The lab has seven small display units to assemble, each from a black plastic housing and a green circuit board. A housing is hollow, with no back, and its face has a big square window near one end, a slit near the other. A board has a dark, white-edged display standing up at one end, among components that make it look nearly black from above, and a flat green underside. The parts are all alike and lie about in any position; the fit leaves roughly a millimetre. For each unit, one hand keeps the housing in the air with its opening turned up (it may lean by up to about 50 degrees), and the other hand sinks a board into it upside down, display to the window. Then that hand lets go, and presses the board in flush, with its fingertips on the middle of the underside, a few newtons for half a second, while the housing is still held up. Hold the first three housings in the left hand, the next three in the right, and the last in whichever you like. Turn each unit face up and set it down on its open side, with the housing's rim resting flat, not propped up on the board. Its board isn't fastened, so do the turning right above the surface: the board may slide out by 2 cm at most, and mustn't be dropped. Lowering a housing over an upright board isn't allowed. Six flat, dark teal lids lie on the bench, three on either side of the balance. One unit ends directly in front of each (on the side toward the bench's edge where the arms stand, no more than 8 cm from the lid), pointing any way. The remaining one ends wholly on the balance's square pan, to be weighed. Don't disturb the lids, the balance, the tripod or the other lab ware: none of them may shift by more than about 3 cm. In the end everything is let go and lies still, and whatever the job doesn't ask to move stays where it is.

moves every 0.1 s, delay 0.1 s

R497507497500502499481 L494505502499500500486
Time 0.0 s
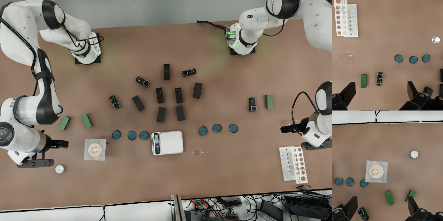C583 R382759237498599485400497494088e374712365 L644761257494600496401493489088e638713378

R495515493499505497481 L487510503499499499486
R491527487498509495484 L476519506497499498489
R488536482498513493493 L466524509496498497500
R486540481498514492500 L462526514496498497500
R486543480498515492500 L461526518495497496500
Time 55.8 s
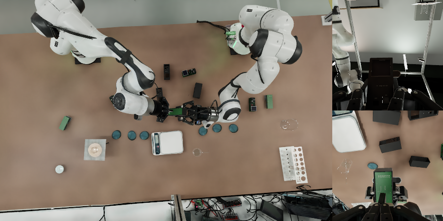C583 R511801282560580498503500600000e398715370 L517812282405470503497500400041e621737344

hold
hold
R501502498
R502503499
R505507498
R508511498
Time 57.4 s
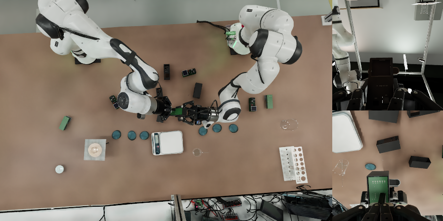C583 R515807284561579498503500600000e401717370 L517812282405470503497500400041e621737344

R511507492
R510506492
R509505492 L499498501
R509505492 L498498501
R509505492 L498498501
R508506493 L498498501
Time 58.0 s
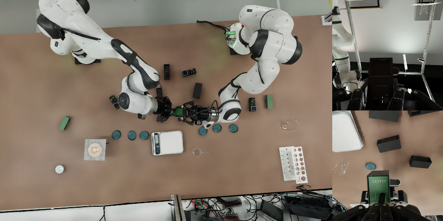C583 R516807283561579498503500600000e402717369 L518812281405470502497500400041e621737344

R507507494 L498498501
R504507496 L498497502
R502506498 L497496502
R501505500 L495494503
R500504501 L495493504
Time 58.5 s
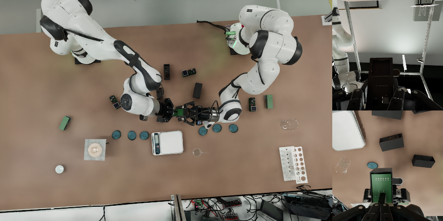C583 R518808281561579497503502600000e405718369 L519814281405470502498501400041e621738343

R499504502 L494493504
R499504502 L494493504
R499504502 L494493504
R499504502 L494493504
R499504502 L494493504
R499504502 L494493504
R499504502 L494493504
R496499503 L494493504
R492495503 L494493504
R484484503502499501540 L494493504
R476474503502499501540 L494493504
R466472501506500500540 L496495504499501499490
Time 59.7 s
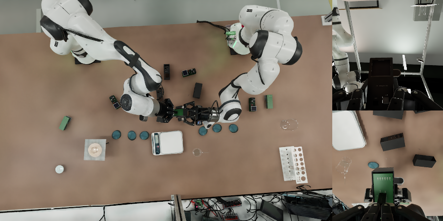C583 R517807280561579496503502600007e404718368 L518813281405470502498500400041e621738344

R460472500510502498540 L501498502500501498490
R454481490515505495540 L511507502499504494490
R450492487521507493539 L521515500498507490490
R453499488525508491530 L533523494496510485490
R456503487525507490522 L542528489495512481490
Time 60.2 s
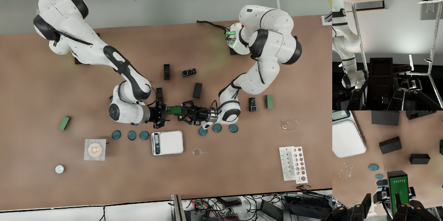C583 R508803276563577503507491599046e400717367 L516811284405471509492496400041e620737344

R461506488525507489513 L547531485494514479490
R464507488525507489500 L548532483493514478490
R467506489525508489500 L548534481493515479490
R469503489525508489500 L548536480493515479490
R470500492524508489500 L547540479494515480490
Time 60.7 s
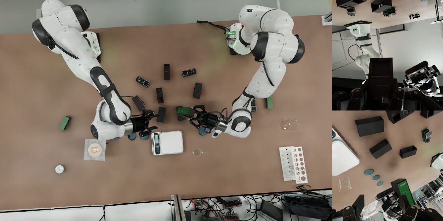C583 R493808268575563518515456588069e400719359 L531819282405498532468488406041e623738343

R471498494524508489500 L547542478494515481490
R478494499518506493500 L536536481497511486490
R479492501519506493500 L535537481497511487490
R479490504520506492500 L537539481497512486490
R482488505518505493500 L533535483498510487490
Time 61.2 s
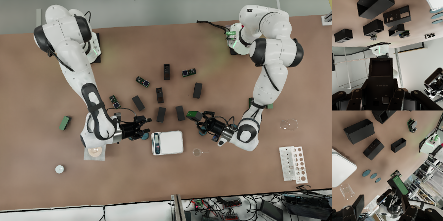C583 R484812264584549524517435574069e400723351 L544828278414519548449486415041e623743339

R477490505519506492500 L536536480497511486490
R474490506520507492500 L538538480497512485490
R477489508518506493500 L533535482497510487490
R474489509520507492500 L535536481497511487490
R472487510522508491500 L537539482497511486490
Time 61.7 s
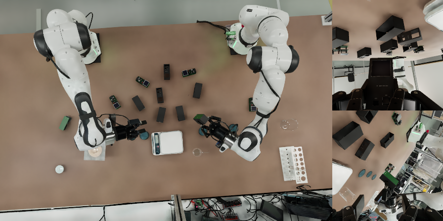C583 R477812262590536526515420558069e399725346 L555837274427534559435489425041e623751334

R468486511525510490500 L539540482496512485490
R464486511526511489500 L539541481496512485490
R462486511527511489500 L536539482496511485490
R462485512527511488500 L534539484495511485490
R463485512527511488500e477492501 L527537488493508486490
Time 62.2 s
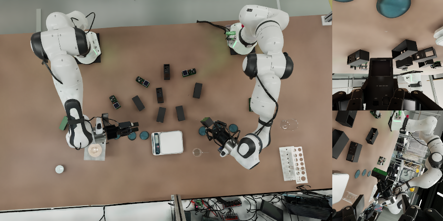C583 R467812262596519521512406533069e396726343 L566847270443549566422494437041e621760330

R464484512526511488500e477491503 L520535491492505487490
R470484513523509490500 L513532495490502488490
R475483513519507491500 L510532497487500488490
R486482514514504493500 L509530501486499488490
R493482514509501495500 L510526507486499488490
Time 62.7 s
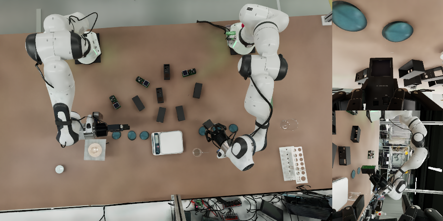C583 R455813261599505510504400507069e391727340 L568857267455563563418499443041e616762330

R498482515506500496500 L512521510486498488490
R500482514504499497500 L513518512485498489490
R500483514504499497500 L515516513485498489490
R499483514504499497500 L516515515485497489490
R499484512503500498500 L516514515485497489490
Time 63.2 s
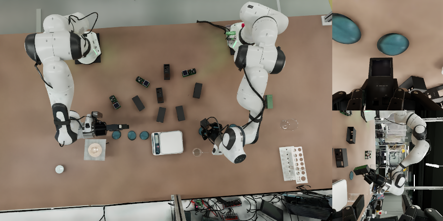C583 R454812262600502510502400502069e390726340 L565864267465578551417499444041e609752337

R498486509 L517513516485497489490
R499490507 L517511516485497488490
R499496504 L517509515485497487490
R499501502 L517508515484496487490
R500506500 L517506514484495487490
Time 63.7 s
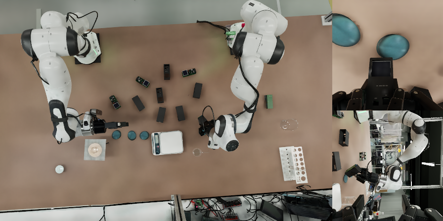C583 R454807265600498509498400500069e388724343 L563868270476590535416499446041e604742346

R500507499 L517505514484495487490
R500506498 L518505514483495487490
R500505498 L518504513483495487490
R501503498 L518505513483494487490
R501502498 L518505512483494487490
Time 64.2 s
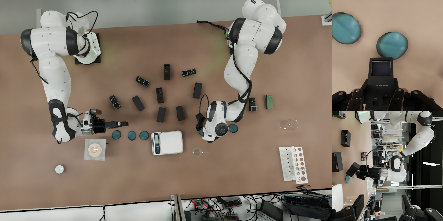C583 R453808265600500509500400499069e388724343 L561869273489598516416499446041e598735356

R501502498 L518506512483494487490
R501502498 L519507511483495487490
R501502499 L519507511483495488490
R501502499 L519508510483495488490
R501502499 L519508510483495488490
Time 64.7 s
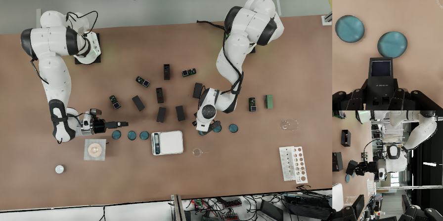C583 R454808265600500509500400500069e388724343 L560871275504600495416500446041e592732366

R500502499 L519509509483495488490
R500502499 L518509505482495489490
L518510501482495489490
L518510498482495490490
L518510496484496491490
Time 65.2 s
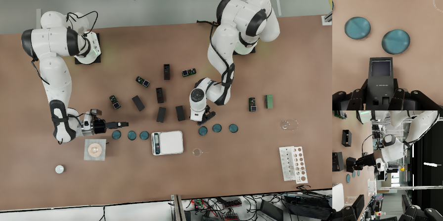C583 R454808265600500509500400500069e389724343 L559872279517596476416501445041e583733377

L519509495485496492490
L519509494487496492490
L519509494487496493490
L520509494488496493490
L520509494488496494490
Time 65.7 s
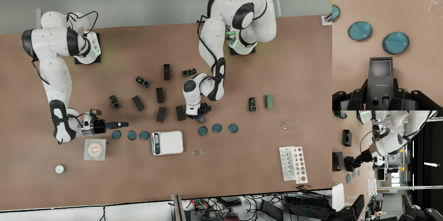C583 R454808265600501509501400500069e389724343 L558874280526590464417502445041e574738386

L520508493490496495490
L521507493492496496490
L521507493494497498490
L521506492495497499490
L521506492496497499490
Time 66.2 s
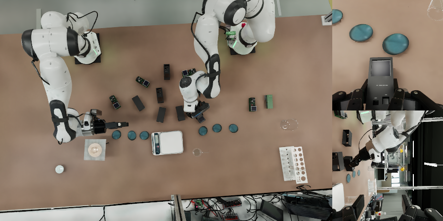C583 R454808265600501509501400500069e389724343 L558874281530586458417502445041e569743392

L521506492496497499490
L521505492497497499490
L521505492497497499490
L521505492497497499490
L520504493497497499490
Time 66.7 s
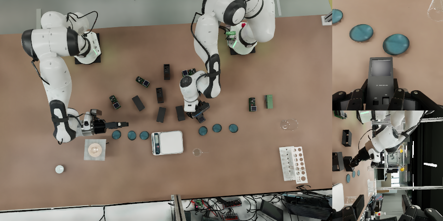C583 R454808265600500510500400500069e389724343 L559875280530585457417501444041e568743392

L515503494498497499490
L509501497
L507501499
L506501499
L506501499
R494506502 L505501499
R488512503501499499500 L504501499
R478522507 L503500500500499500516
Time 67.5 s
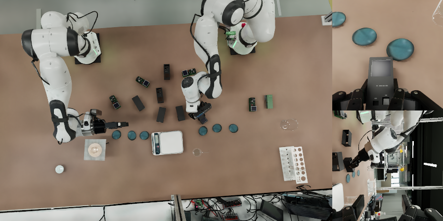C583 R453808265600500509500400500069e389724342 L562875279531584455418500443041e567744392

R469531509502498499500 L502500500500500500516
R465535510503498500500 L501500500500500500516
R463536509503498500500 L500499500500500500511
R463536509503498500500 L496497500
R463536509503497500500 L494496500
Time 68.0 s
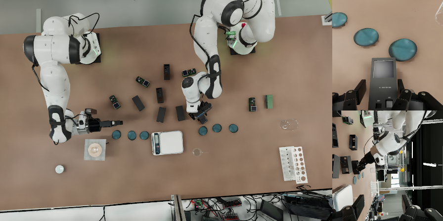C583 R443818268599499510499400497069e388729337 L563877279532584456418501443057e567745392

R472528507502497501500 L493495500
R471527504502497502500 L493495500
R470527503502496503500 L493495500
R465530503503496503500 L494495500
R471525502502497502500 L494495500
